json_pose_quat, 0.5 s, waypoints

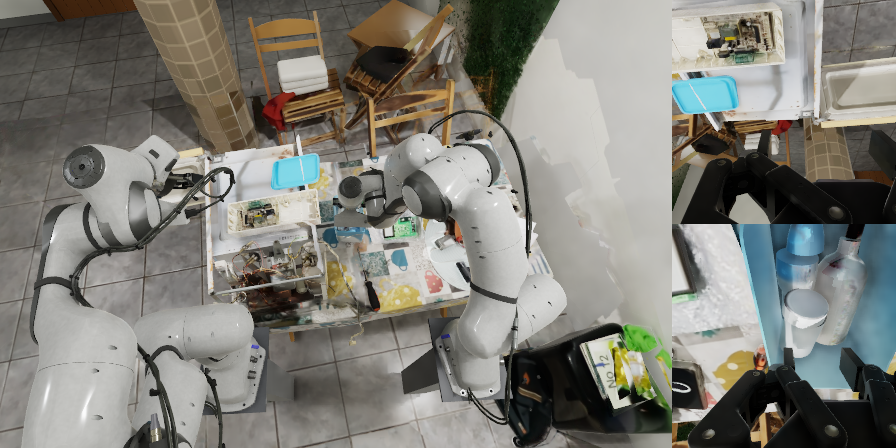R 547 -43 121, 37 -5 -93, 10 99 -1, 48. L 352 407 593, 49 -2 -87, -1 100 -3, 88. Camera -174 32 1330, 47 -1 -88, -5 -100 -2
{"right": {"position": [0.547, -0.043, 0.121], "rotation": [0.188, 0.051, 0.981, -0.013], "gripper": 0.048}, "left": {"position": [0.352, 0.407, 0.593], "rotation": [0.255, -0.011, 0.967, -0.014], "gripper": 0.088}}

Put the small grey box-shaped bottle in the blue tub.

{"right": {"position": [0.525, -0.092, 0.179], "rotation": [0.081, -0.041, 0.995, 0.045]}, "left": {"gripper": 0.089}}
